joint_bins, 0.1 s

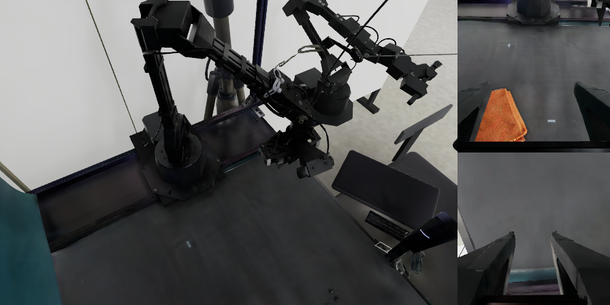R joints 55 -2 40 4 53 60, -238 -322 62, -1 -5 -100, 99 -12 -1, 27. L joints 0 -55 68 -2 -15 0, 0 182 274, 0 -98 -20, -100 0 2, 66. Camera 122 -2 712, -30 -52 -80, -86 50 0

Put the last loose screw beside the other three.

139 126 130 127 127 140 103 128 128 128 128 128 128 255
